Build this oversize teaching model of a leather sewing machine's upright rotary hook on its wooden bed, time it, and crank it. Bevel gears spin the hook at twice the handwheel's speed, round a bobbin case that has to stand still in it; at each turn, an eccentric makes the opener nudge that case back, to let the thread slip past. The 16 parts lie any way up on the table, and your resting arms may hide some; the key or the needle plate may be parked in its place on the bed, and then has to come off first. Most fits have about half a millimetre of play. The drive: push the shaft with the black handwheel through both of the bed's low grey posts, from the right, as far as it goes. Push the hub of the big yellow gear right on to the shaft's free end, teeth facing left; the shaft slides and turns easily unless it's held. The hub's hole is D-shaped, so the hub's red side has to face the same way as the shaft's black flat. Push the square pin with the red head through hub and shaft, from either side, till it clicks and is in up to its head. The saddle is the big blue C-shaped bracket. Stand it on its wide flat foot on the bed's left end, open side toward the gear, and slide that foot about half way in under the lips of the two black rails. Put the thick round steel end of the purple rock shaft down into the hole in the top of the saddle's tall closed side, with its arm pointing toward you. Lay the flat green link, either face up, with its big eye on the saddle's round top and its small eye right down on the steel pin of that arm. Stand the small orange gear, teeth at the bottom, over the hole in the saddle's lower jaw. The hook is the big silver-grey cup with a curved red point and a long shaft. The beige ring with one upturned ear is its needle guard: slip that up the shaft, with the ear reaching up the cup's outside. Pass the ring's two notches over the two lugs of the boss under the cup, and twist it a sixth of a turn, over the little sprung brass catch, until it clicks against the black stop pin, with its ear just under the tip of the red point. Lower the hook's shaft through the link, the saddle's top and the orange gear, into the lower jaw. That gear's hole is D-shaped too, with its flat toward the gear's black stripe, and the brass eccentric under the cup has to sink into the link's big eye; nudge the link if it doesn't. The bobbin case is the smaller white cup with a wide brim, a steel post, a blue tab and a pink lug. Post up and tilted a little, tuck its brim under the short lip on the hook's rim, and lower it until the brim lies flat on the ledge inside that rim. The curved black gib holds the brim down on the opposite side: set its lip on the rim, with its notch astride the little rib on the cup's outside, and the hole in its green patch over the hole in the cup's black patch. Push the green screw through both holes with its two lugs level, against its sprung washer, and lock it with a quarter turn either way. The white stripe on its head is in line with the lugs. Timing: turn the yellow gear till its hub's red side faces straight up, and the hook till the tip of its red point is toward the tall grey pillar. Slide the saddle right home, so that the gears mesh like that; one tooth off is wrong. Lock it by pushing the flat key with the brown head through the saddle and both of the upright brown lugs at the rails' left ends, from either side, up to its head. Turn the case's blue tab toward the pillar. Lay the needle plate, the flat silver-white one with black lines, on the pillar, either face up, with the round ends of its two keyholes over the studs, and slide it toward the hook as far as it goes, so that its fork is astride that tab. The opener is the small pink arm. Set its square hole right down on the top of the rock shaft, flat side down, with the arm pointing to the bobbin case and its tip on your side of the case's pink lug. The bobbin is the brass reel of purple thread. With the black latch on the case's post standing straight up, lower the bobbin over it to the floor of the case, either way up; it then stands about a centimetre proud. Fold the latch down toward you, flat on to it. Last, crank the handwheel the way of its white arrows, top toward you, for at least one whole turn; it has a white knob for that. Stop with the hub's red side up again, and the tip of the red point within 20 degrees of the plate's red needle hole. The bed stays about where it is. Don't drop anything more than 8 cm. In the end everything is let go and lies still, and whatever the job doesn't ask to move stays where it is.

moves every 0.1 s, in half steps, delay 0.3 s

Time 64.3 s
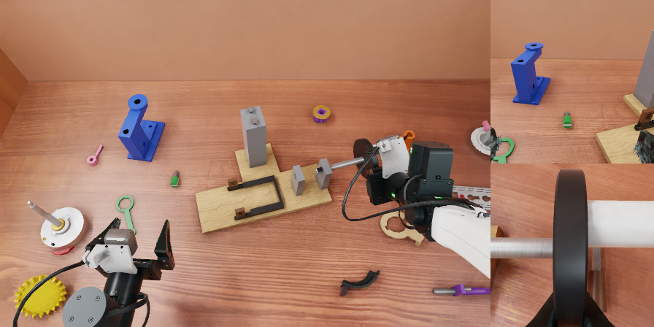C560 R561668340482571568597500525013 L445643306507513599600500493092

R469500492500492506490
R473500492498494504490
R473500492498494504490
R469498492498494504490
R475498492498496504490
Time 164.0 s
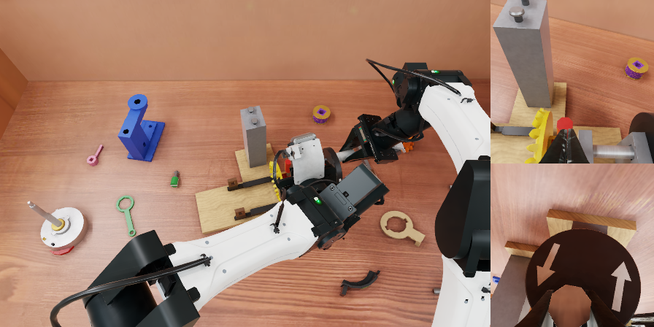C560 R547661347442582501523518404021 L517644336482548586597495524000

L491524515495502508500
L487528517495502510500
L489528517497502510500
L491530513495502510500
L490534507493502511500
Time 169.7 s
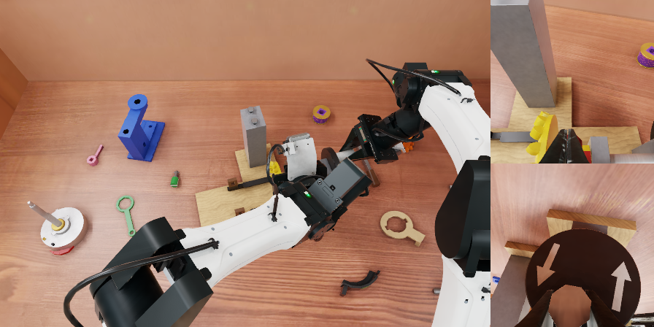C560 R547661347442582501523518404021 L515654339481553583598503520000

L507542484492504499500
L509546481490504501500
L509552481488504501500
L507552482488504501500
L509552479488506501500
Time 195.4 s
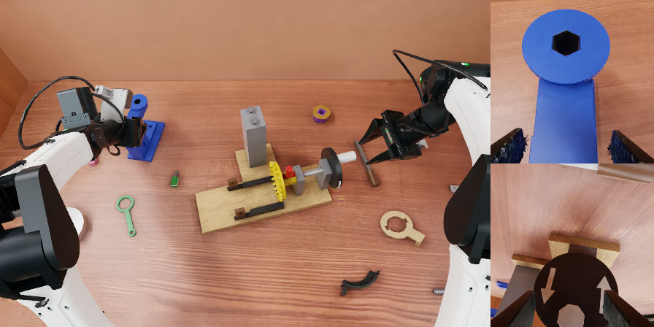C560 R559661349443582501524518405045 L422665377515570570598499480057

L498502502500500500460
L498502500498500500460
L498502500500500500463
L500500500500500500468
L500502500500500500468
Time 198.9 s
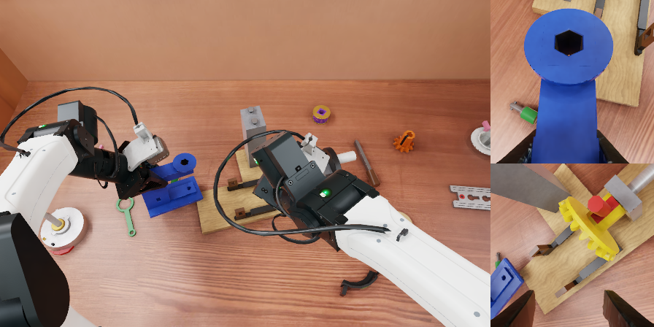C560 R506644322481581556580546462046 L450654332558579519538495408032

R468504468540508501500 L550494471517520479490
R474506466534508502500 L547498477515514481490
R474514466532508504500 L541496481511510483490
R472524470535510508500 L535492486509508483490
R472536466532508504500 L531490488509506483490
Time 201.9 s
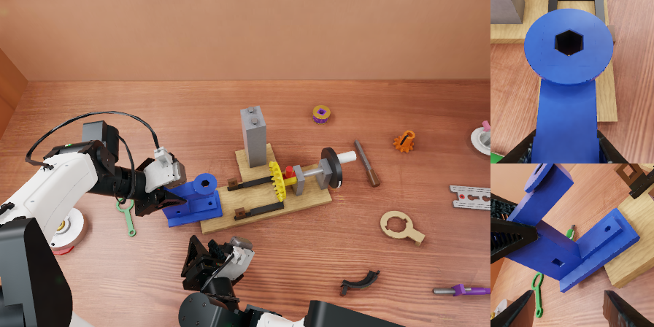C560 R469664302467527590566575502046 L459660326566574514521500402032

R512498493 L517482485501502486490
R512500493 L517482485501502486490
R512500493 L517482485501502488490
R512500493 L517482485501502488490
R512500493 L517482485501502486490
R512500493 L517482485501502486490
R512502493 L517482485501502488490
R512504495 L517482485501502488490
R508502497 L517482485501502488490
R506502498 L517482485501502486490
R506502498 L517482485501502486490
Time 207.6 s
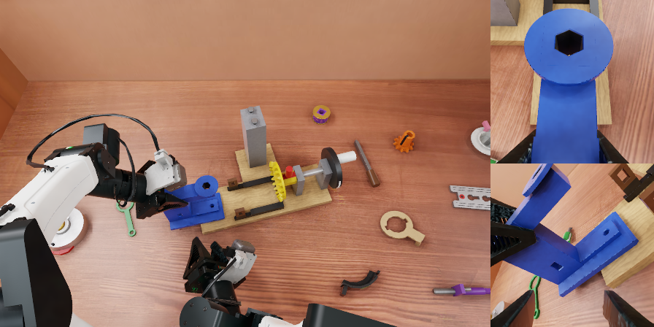C560 R471664301469526591566575501046 L460660324568573513521498402032

L510480497505502492490
L510482497505502492490
L510482497505502492490
L508484497506500494490
L506488498504500496490
L506488498
L504488500
L504488500
L510494501
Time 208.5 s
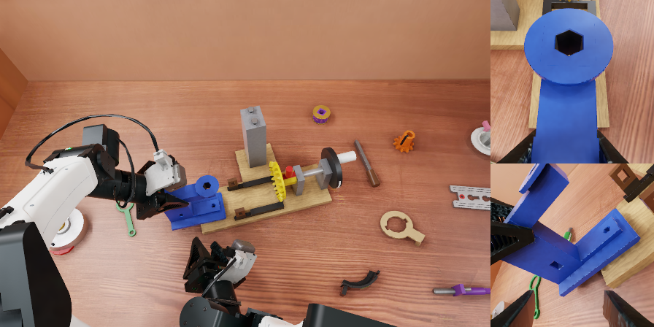C560 R471664301469526591566575502046 L461659324569572513521498402032

L514498501502496496490
L516502501500496496490
L516500499498494496490
L514496501500494496490
L512492501
L512492501
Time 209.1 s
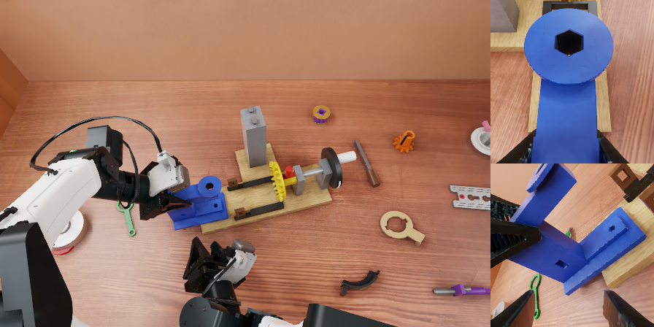C560 R471664301469526591566575502046 L463661324569571514521499402032

L512492501
L508492501
L504492500
L502492500
L502492500
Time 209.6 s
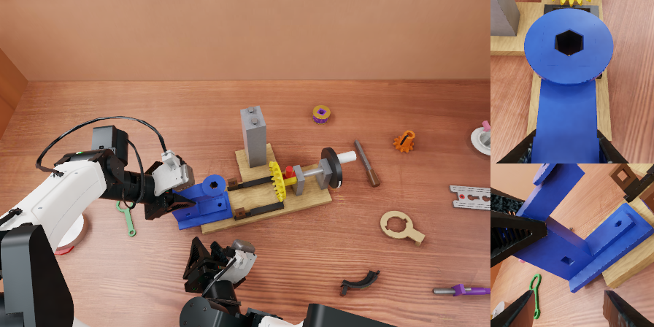C560 R471664301469526591566575502046 L465661325569571515522498403032

L502492500
L502492500
L502494502
L502496502
hold
hold
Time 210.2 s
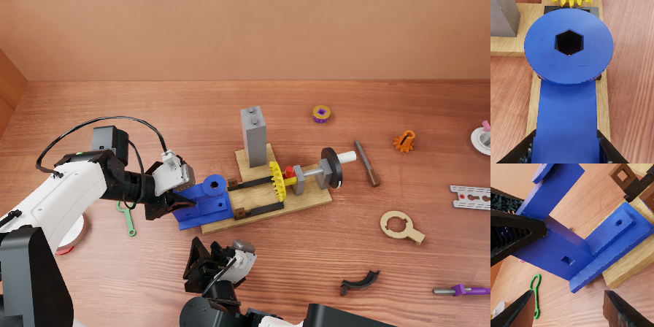C560 R471664301469526591566575502046 L465660325569571516523499403032

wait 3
L506498500
L510500501
L512500501
L512500501
L506500502
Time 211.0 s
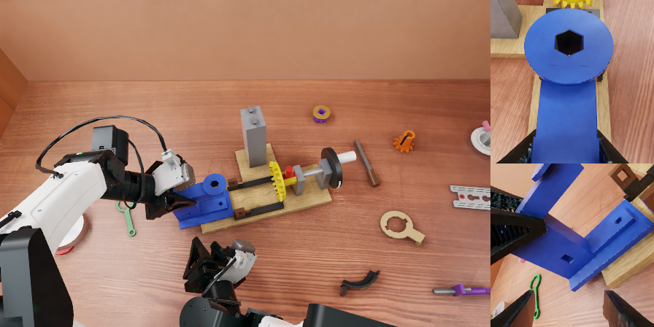C560 R471664301469526591566575502046 L466660325569570516523499403032

hold
hold
hold
L502500502
L504500502
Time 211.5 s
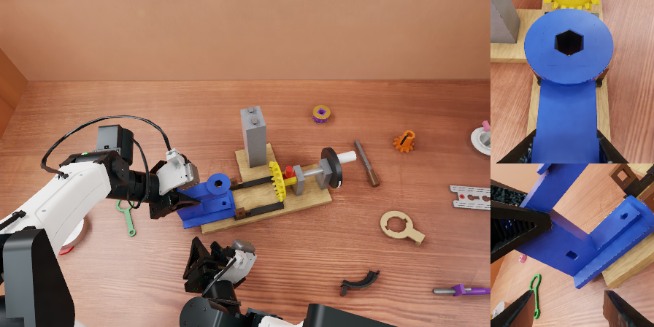C560 R471664301469526591566575502046 L467660325569570516523499403032

L508500501
L508500501
L504500500
hold
hold
hold
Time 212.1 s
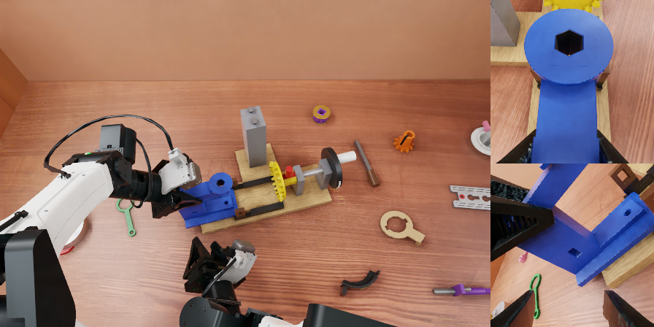C560 R471664301469526591566575502046 L468660325570570516523499403032

L506502500500502498490
L512502499
L516504499498502496490
L516504499
L516504499
L518504499
L518504501
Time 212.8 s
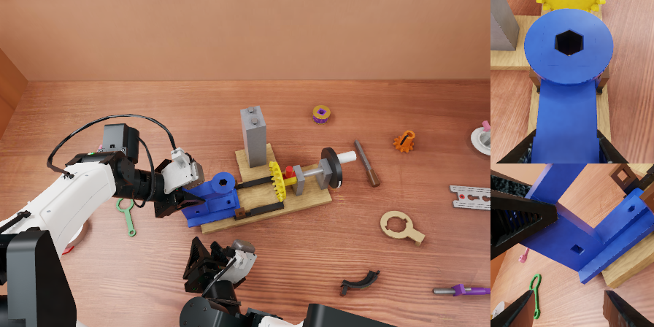C560 R471664301469526591566575502046 L470660326570570516522499403032

L518506499
L518506501
L518506501
L512506499
L506508498
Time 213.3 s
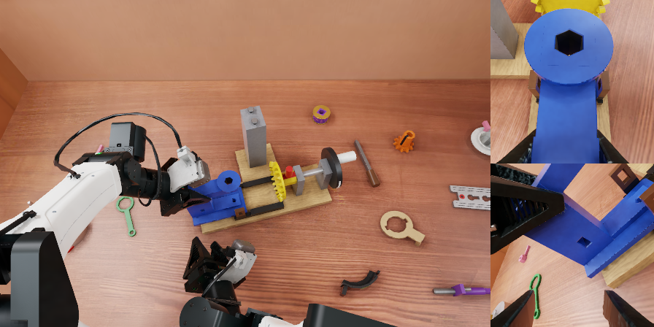C560 R471664301469526591566575502046 L473660326571569516522500402032

L504508498
L504508498
L504508498
L504508498
L504508498
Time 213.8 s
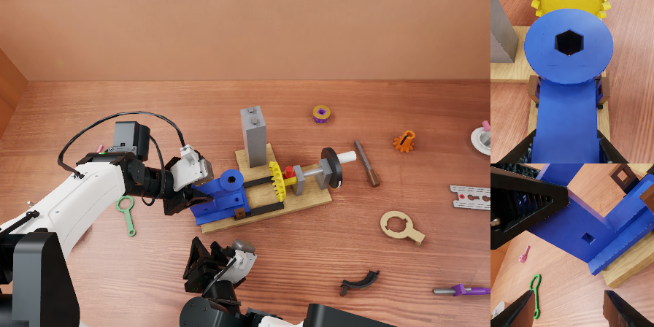C560 R471664301469526591566575502046 L474660327570569516523499403032

L504506498
L504506498
L504506498
L504506498
L504506498
L504506498
L504506498
L504506498
L502506498
L502504498
hold
hold
L502500496
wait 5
L504502498
L504504500500500500490
L506506498498500502490
L506508500
L506510500496498504490
L504510498496498504490
L500508498496498504490
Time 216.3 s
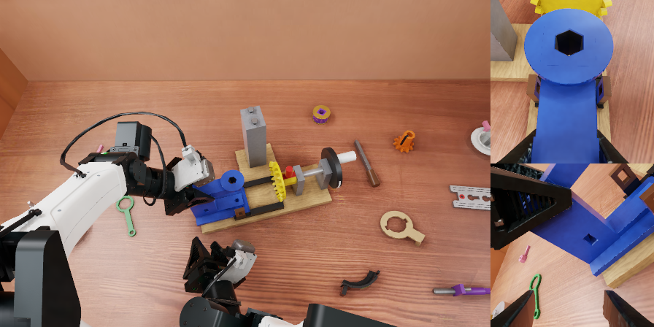C560 R471664301469526591566575502046 L475661327570570515522499403032

L500508498496498504490
L500508498
L500508498
L498508498
L498508498
L500508498
L498508498
L498508498
L498508498
L498508498
L498508498
L498508498
L498506498
L504504500
L510500499500500500490
L514498499500502498490
L514496497500502496490
L512494497
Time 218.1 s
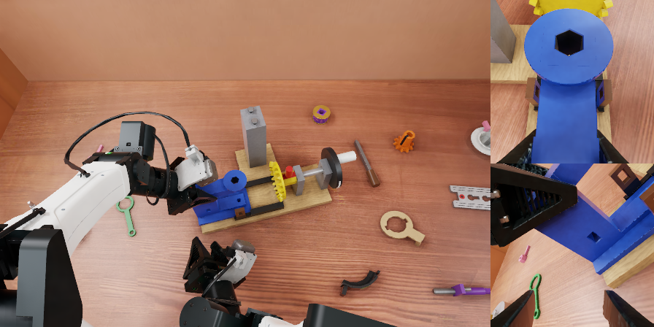C560 R471664301469526591566575502046 L476661327570570515523499403032

L516496497
L520496499
L516496497
L516496497496500494490
L518496499498500494490
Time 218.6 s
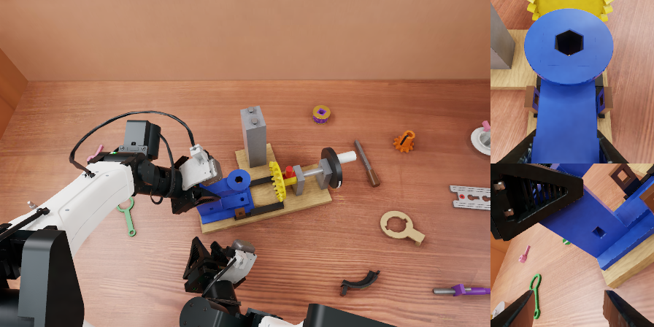C560 R471664301469526591566575502046 L478661328570570516522500402032

L516496499
L520496499
L520496499
L518496497
L518496499
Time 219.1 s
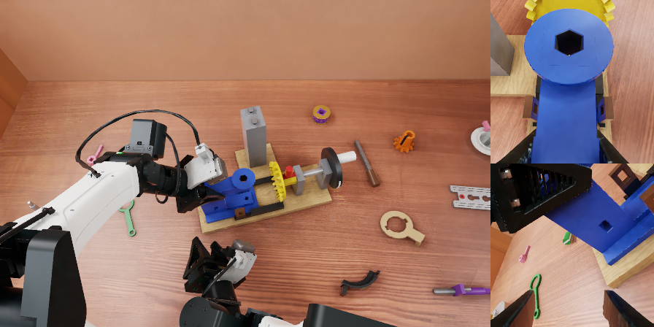C560 R471664301469526591566575502046 L481661328570570516522500403032

L520496499
L518496499
L520496499
L522496499
L520496499
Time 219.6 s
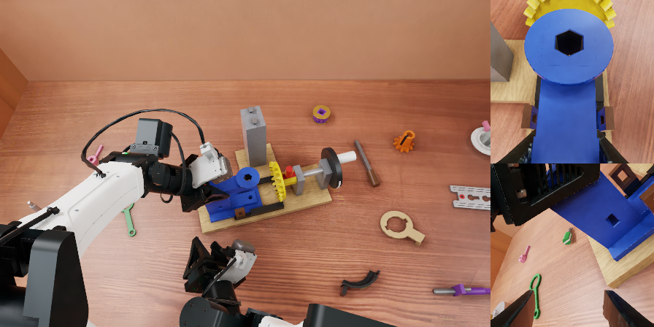C560 R471664301469526591566575502046 L483661329570570516523500403032

L520496499
L522496501
L520496501
L516496499496502496490
L514496499496504496490
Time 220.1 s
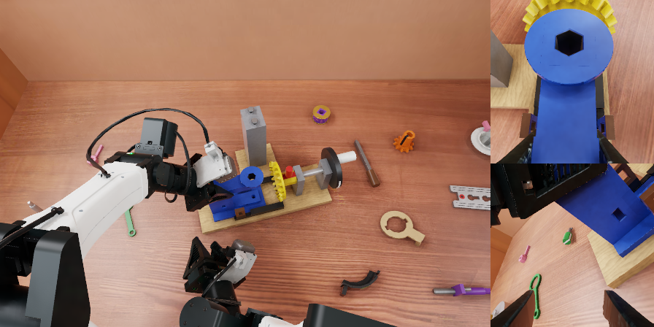C560 R471664301469526591566575502046 L485661329570570516523500403032

L512494499
L510494499
L510494499
L510494499
L510494499
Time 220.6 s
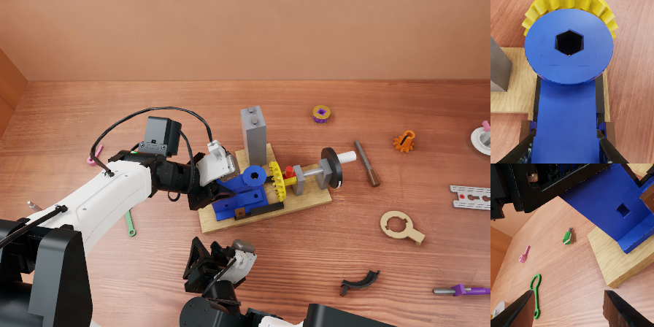C560 R471664301469526591566575502046 L486661329570570516523499403032

L510494499
L510494499
L508494497
L506494498
L506494498
L506494498
L506494498
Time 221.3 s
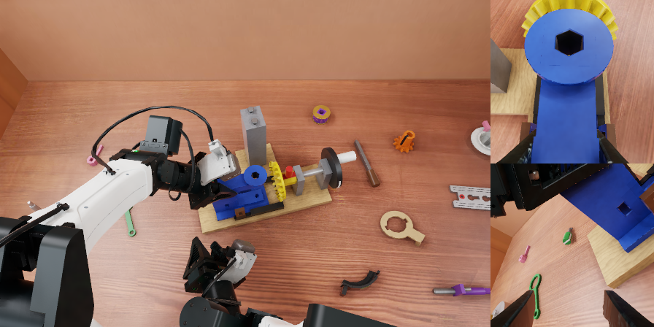C560 R471664301469526591566575502046 L486661330570570515522499403032

L506494498
L506494498
L506494498
L504494498
L496498502502498500490
L489500509502496502490
L489500509
L489500509
L491500509
L491500509
L489500509
L489500509
L491500509
L491500509
L491500509
L489500509
L489500509
L490500507
L496500502500498500490
L500500500500500500490
L500500500500500500516
L500500500500500500516
L500500500500500500514
L487506511505496508500
L485506513505496508500
L487506511503496508500
L479500511505494508500
L469494512505494508500
L461484511505494508500
L453474509507494508500
L444466504506494506500
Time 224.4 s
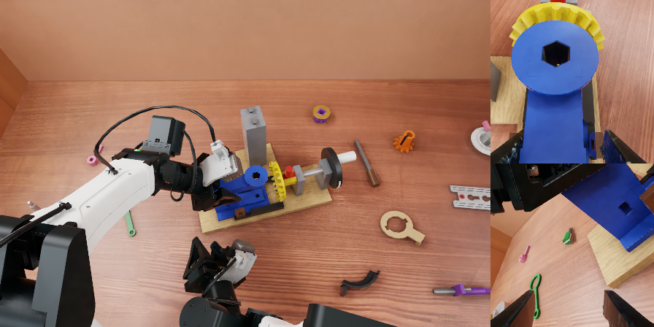C560 R471664301469526591566575502046 L488660328573568512520495402047

L436458502509494507500
L430450503513494509500
L430446503515496509500
L444458508517496509500
L459472511517496511500
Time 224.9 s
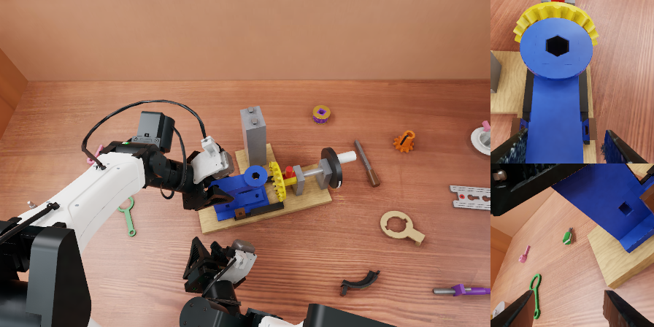C560 R471664301469526591566575502046 L483656326573568509520491402048

L465486518517496513500
L463494520515494515500
L461494523515494517500
L461496523515492517500
L461496523515492517500
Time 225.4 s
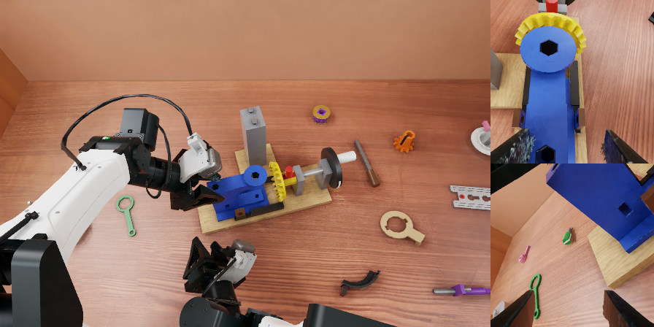C560 R471664301469526591566575502046 L481651324575565507518490402048

L461498523515492517500
L461498521515492517500
L461498521513492517500
L461498521513492517500
L461498521515492517500
L461498523515492517500
L461498521513492517500
L461498521513492517500
L461498521515492517500
L461498523515492517500
L461498521513492517500
L461498521513492517500
L461498521515492517500
L461498523515492517500
L461498521513492517500
L461498521513492517500
L461498521515492517500
L461498523515492517500
R530502498495506492500 L461498521513492517500
R562504494491514485500 L461498521513492517500
R578500495489520483500 L461498521515492517500
R584494494489524489500 L461498523515492517500
R590496494489526489500 L461498521513492517500
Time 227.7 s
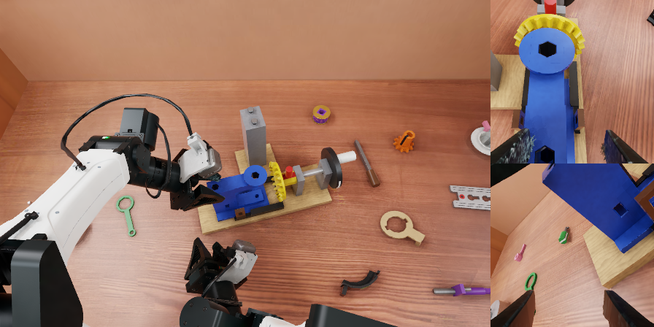C560 R474665300472531591572569499046 L481651324576565507518490402048

R586498494489526491500 L461498521513492517500
R586498494488526495500 L461498521515492517500
R588500494486528495500 L461498523515492517500
R586500496488528497500 L461498521513492517500
R584500498486528499500 L461498521513492517500
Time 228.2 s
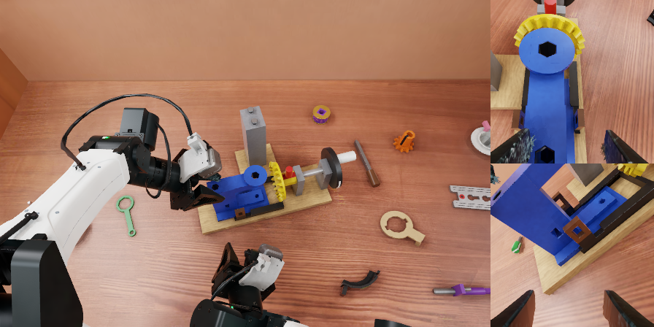C560 R491665297489543590581556483046 L481651324576565507518490402048

R590502496484528497500 L461498521515492517500
R584504496484526499500 L461498523515492517500
R582508493482526501500 L461498521513492517500
R586512490478526499500 L461498521513492517500
R581514489478526499500 L461498521515492517500
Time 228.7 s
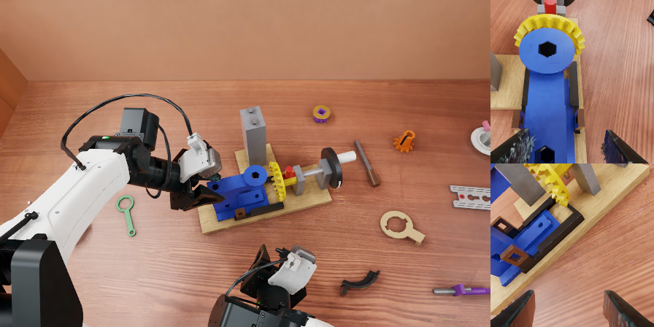C560 R509664295507553584582545465046 L481651324576565507518490402048

R581514489476526502500 L461498523515492517500
R585516486474526502500 L461498521513492517500
R581516487474524502500 L461498521513492517500
R579516485474524504500 L461498521515492517500
R583518482472524502500 L461498523515492517500
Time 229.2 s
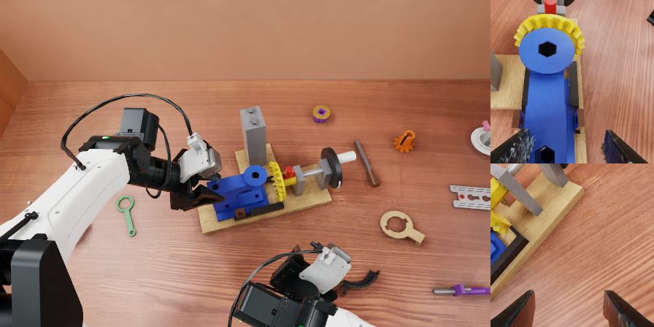C560 R526665294522564573576535446046 L481651324576565507518490402048

R581518481472522502500 L461498521513492517500
R581518481472520504500 L461498521513492517500
R583518478470520504500 L461498521515492517500
R579518479470516502500 L461498523515492517500
R577518477470514504500 L461498521513492517500
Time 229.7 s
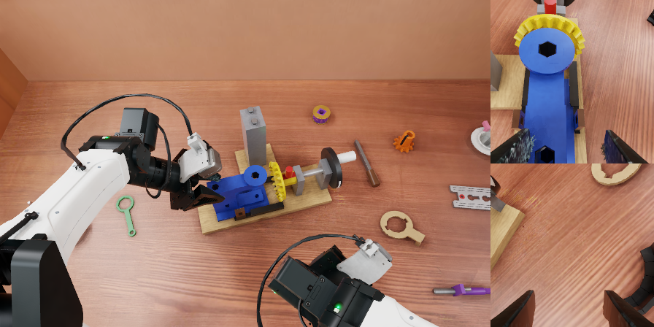C560 R542665292531575558564528429046 L481651324576565507518490402048

R578518475468514506500 L461498521513492517500
R575518475468512506500 L461498521515492517500
R573518475469512510500 L461498523515492517500
R574520473469512512500 L461498521513492517500
R566518474471510512500 L461498521513492517500
